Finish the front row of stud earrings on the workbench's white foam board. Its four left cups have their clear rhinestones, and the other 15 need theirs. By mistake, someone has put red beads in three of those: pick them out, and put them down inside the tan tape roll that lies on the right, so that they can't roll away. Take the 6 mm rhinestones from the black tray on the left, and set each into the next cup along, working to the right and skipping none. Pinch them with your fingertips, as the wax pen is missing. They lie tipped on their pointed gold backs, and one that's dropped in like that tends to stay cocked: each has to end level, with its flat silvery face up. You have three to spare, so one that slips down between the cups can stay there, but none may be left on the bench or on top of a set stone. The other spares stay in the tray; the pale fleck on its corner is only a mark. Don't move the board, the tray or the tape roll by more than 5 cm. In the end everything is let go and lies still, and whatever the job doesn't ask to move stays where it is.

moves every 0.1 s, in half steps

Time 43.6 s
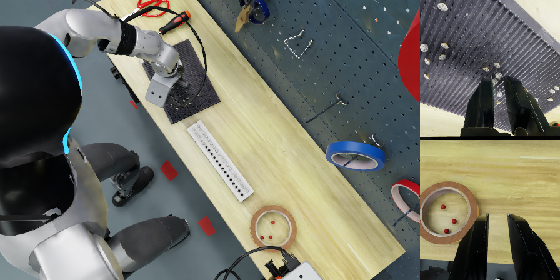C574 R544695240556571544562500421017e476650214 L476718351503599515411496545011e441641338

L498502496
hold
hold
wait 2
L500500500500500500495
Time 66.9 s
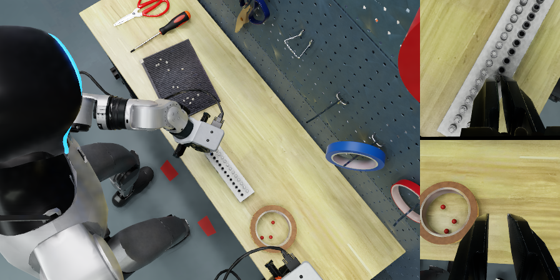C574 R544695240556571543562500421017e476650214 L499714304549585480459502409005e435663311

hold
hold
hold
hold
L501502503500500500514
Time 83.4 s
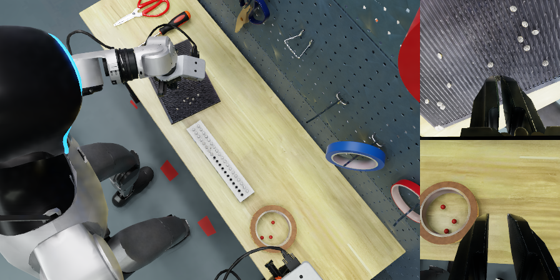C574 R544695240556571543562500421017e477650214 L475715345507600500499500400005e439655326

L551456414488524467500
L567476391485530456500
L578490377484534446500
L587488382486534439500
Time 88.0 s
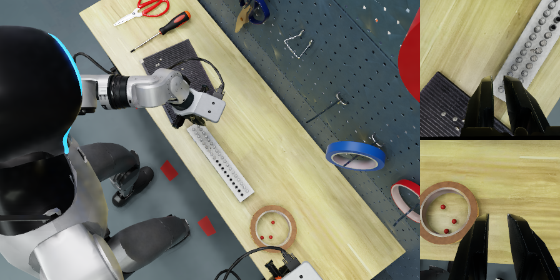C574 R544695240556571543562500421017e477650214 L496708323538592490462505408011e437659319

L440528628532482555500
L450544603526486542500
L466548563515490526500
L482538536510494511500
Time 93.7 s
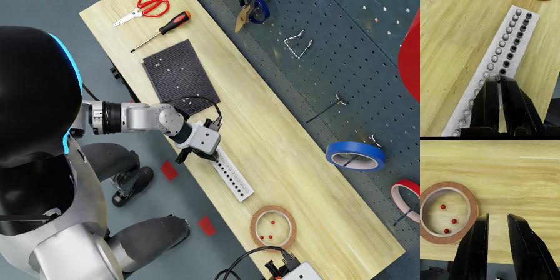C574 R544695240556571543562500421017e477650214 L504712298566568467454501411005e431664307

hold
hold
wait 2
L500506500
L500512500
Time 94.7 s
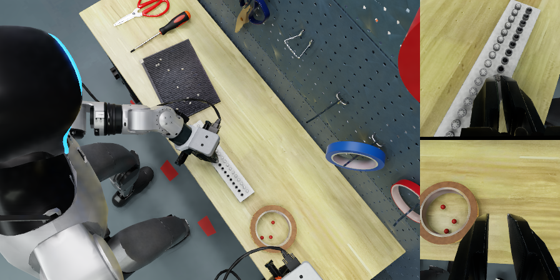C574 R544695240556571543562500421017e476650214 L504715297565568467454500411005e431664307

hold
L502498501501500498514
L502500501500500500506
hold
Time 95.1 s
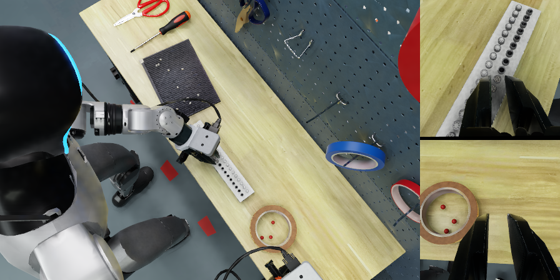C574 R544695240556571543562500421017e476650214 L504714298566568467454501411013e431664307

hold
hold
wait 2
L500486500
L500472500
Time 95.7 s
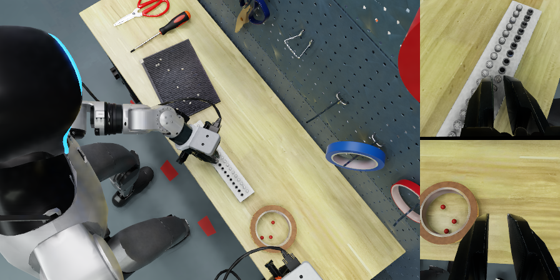C574 R544695240556571543562500421017e476650214 L504713297566568467455500411011e431664307

L486466527497488512500
L470472557497478528500
L450484596494458548500
L436494623494444562500
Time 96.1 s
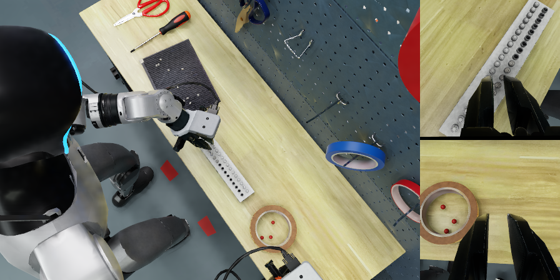C574 R544695240556571543562500421017e476650214 L499709308557578474470490405011e432663310

L425500637496432568500
L417504642500426568500
L415506642507420565500
L413506641511418563500
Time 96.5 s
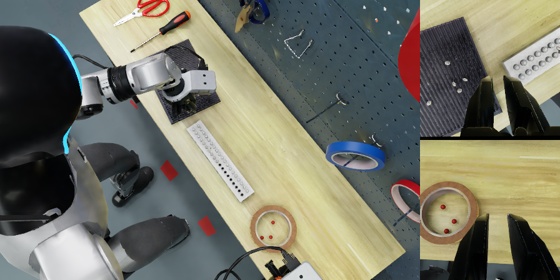C574 R544695240556571543562500421017e476650214 L488708331531595493516487402011e440659317

L423526622512430552500
L432546603513442541500
L453550561509466524500
L474540531506484513500
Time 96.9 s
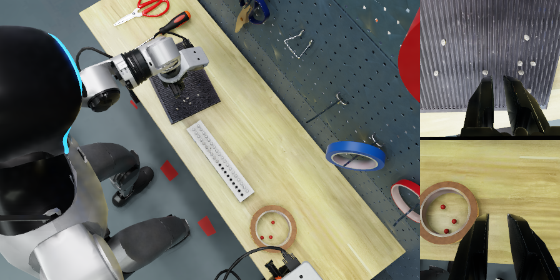C574 R544695240556571543562500421017e476650214 L479714344512599503546497411011e446655320

L488520519506496506500
L495504516506500501500
L496498514506500501500
L498496515506500501500
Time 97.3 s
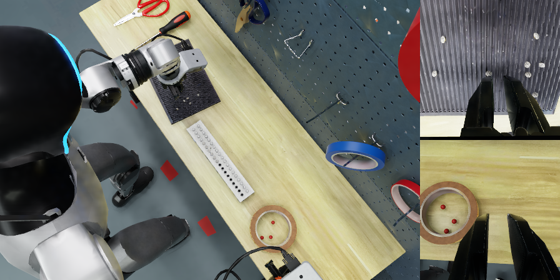C574 R544695240556571543562500421017e476650214 L478717345510599503547498412011e447655320

L498496515506500501500
L499496513
L498496511
L499496509
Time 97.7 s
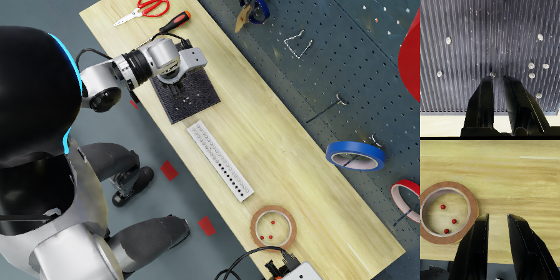C574 R544695240556571543562500421017e476650214 L478717346510599505547500412011e447655320

L500496504
hold
hold
hold
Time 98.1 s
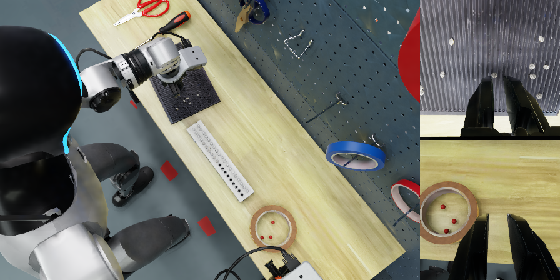C574 R544695240556571543562500421017e476650214 L478716347510599506548500412011e447655320

hold
L496504502
L495506504
L496512502
L498516499
L498512499
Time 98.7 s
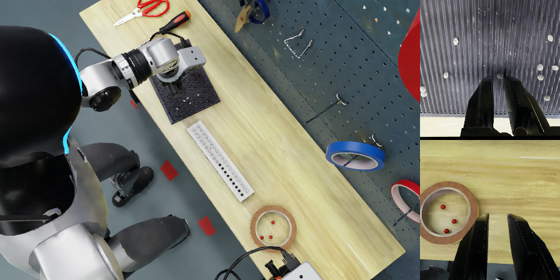C574 R544695240556571543562500421017e476650214 L477718348509599507547502412011e447655320

L503506495
L506502494
L504502493
L504502493
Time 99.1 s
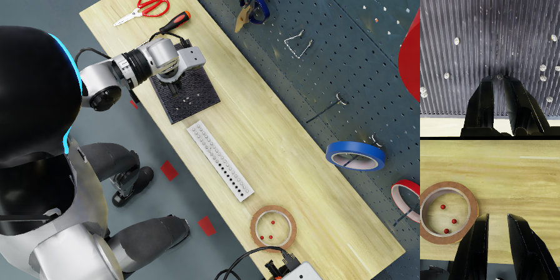C574 R544695240556571543562500421017e476650214 L477718348509599507547502412011e447655320

L504502493
L503500495
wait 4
L501502498499500502495
L501502498500500500495
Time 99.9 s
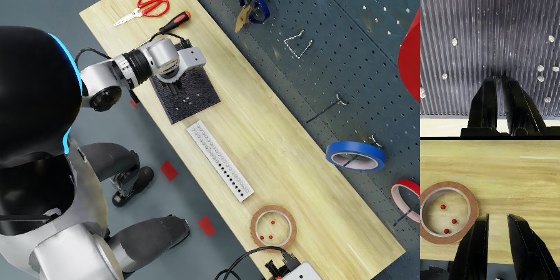C574 R544695240556571543562500421017e476650214 L477718347509599507547501412006e447655320

L500502500500500500495
L500500500
hold
hold
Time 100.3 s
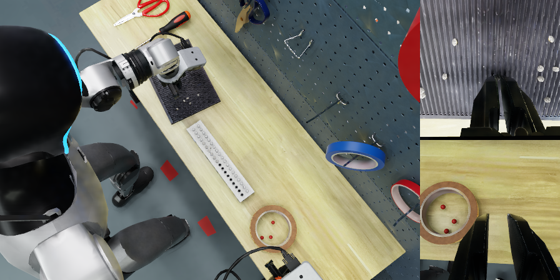C574 R544695240556571543562500421017e476650214 L477718347509599507547501412005e447655320

L500500500500500500507
L500486500
L500472500
L511452479497514493500
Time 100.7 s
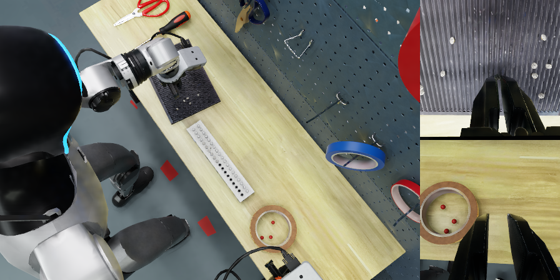C574 R544695240556571543562500421017e476650214 L478716346510599505547500412005e446656320

L521438461496526488500
L541454426491544476500
L556476401489556465500
L563492386490562456500
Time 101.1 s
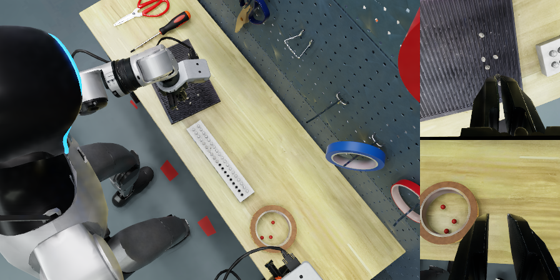C574 R544695240556571543562500421017e476650214 L482710336521598497527491404005e441658319

L570492386493564451500
L574488384496564446500
L572490387499562445500
L573490385503558441500
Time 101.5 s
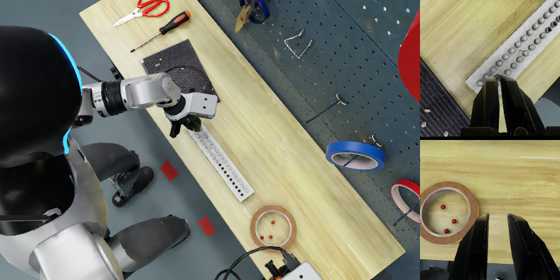C574 R544695240556571543562500421017e476650214 L495710313547585479481486403005e434663312

L571490384504556439500
L557496404507544450500
L548498419507536458500
L527512453504520474500
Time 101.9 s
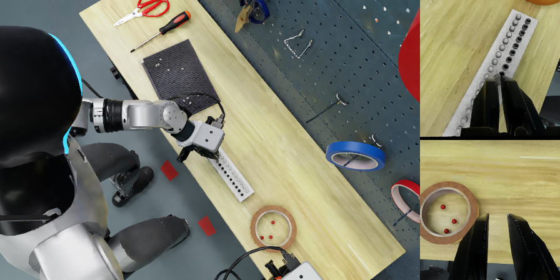C574 R544695240556571543562500421017e476650214 L505710297563571467454499411005e432664308

L511522479502508489500
L501518494
L502506497
hold
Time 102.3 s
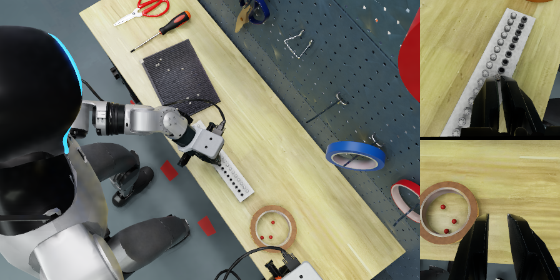C574 R544695240556571543562500421017e476650214 L505712296563569466452501412005e433664308

hold
hold
L504498498
hold
hold
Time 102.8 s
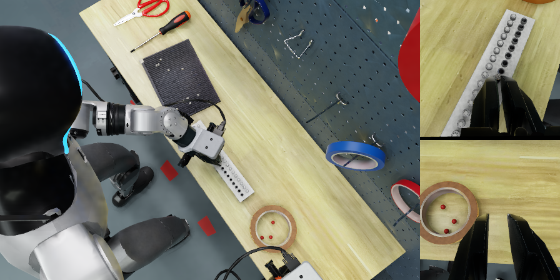C574 R544695240556571543562500421017e476650214 L505712295564569466452501412005e433664307

hold
hold
L500506500
L500512500
L500516500
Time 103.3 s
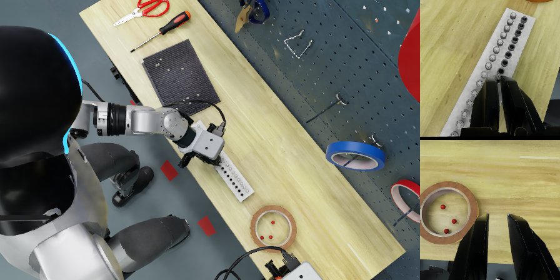C574 R544695240556571543562500421017e476650214 L505713295564569466452501412005e433664307

L499510502
L499504502
hold
hold
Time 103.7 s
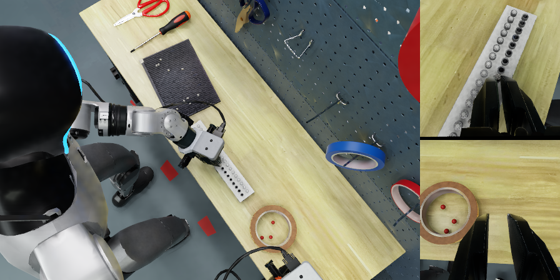C574 R544695240556571543562500421017e476650214 L505714295564569466452500412005e434664307

L499500502500500500514
L499500502500500500506
L499502502
hold
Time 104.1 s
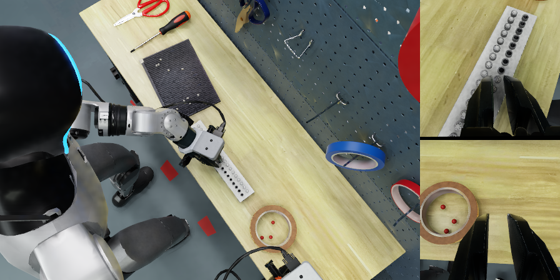C574 R544695240556571543562500421017e476650214 L506714295564569466452500412011e434664307

hold
hold
hold
L500486500
L500472500
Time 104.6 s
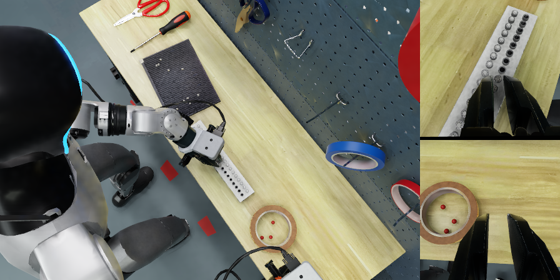C574 R544695240556571543562500421017e476650214 L506713296564569466453500412011e434664308

L488466523496488514500
L474472545492478528500
L455484580487456548500
L444492602486440562500
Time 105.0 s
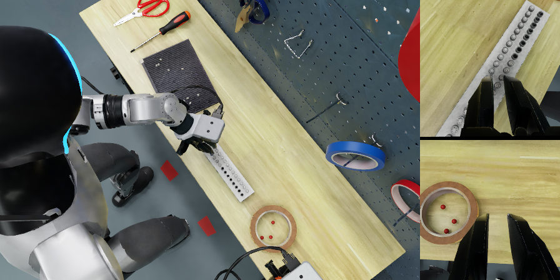C574 R544695240556571543562500421017e476650214 L501709305555579473469489406011e434663310

L436498611487428567500
L429502616489422571500
L423506617496418568500
L421508616501416567500
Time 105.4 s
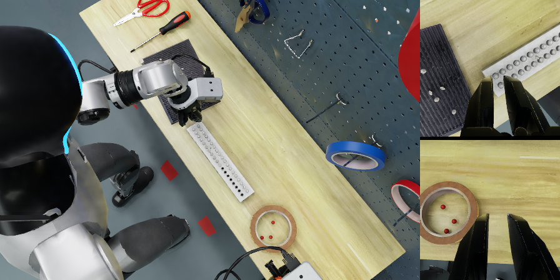C574 R544695240556571543562500421017e477650214 L491708325531594487519481404011e443659314

L429528600505426553500
L437550583509438543500
L457550551508466526500
L476542523503486514500
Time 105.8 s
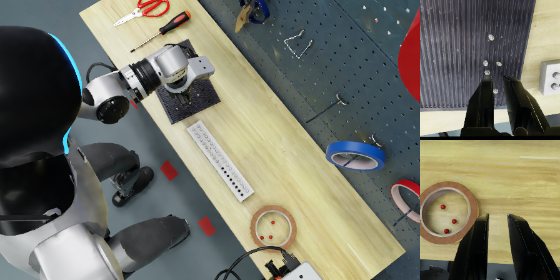C574 R544695240556571543562500421017e477650214 L483714336513599496552490415011e451655314

L489522510503498507500
L499508506
L502498504
L503496502
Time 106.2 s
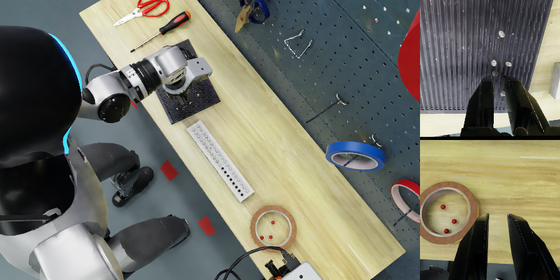C574 R544695240556571543562500421017e477650214 L482717337511599497553491416011e452655314

L503496502
L502496504
L502498504
L501498503
hold
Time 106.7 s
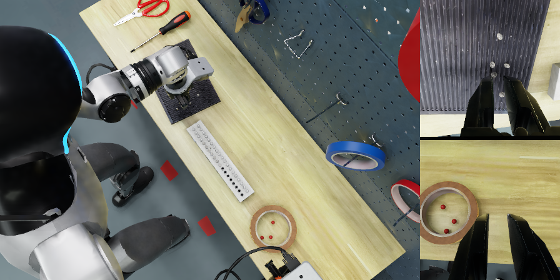C574 R544695240556571543562500421017e477650214 L482716337511599498553492415011e452655314

hold
hold
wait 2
L499506502
L499512502
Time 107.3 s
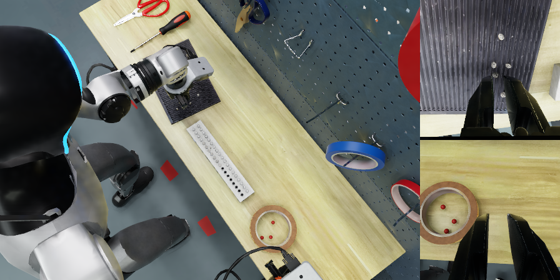C574 R544695240556571543562500421017e477650214 L482717337511599498552493415011e452655314

L499516502
L500510500
L503504499
hold
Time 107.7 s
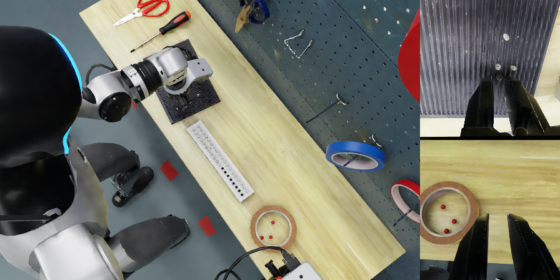C574 R544695240556571543562500421017e477650214 L482718338510600499552494415011e452654314

hold
hold
hold
L501500498499498497495
